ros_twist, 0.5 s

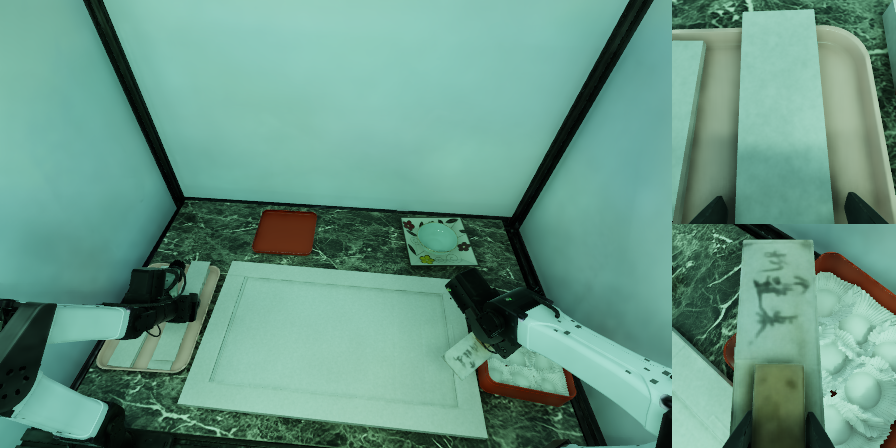R 271 -367 133, 43 -48 -77, -79 -61 -5, 29. L 332 396 23, 64 1 -77, 2 -100 0, 72. Camera -111 -31 817, 69 5 -72, 8 -100 1

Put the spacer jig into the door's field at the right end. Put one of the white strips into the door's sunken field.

right_twist: {linear: {x: 0.000, y: 0.000, z: 0.000}, angular: {x: 0.00, y: 0.00, z: 0.00}}
right_gripper: {position: 0.017}
left_twist: {linear: {x: 0.000, y: 0.000, z: 0.000}, angular: {x: 0.00, y: 0.00, z: 0.00}}
left_gripper: {position: 0.048}
